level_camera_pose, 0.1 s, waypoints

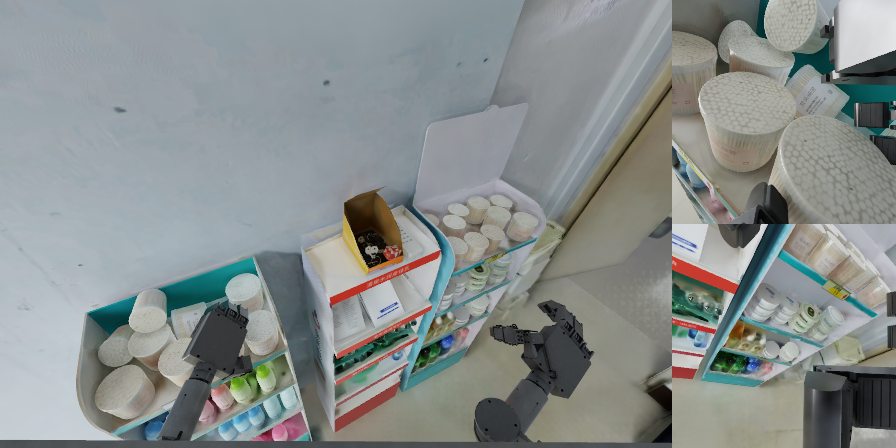R 457 669 365, -16 67 72, -98 -5 -17, 124, tips -60 -28 152, -102 -169 146, -78 -190 142, -6 -90 64. L -291 688 341, -49 87 8, -23 -21 95, 78, tips -57 70 137, -82 170 130, -48 174 130, -11 105 32. Base. Camera 778, 0 66 75, 100 0 0
R614667341484567572402495483124t500500500i500500500m500500500r500500500 L427672335451587508477479595078t500500500i500500500m500500500r500500500 B500500500

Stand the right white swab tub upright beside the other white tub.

Ri499499500 L427672335451587508478479595062m500501500 B499500500
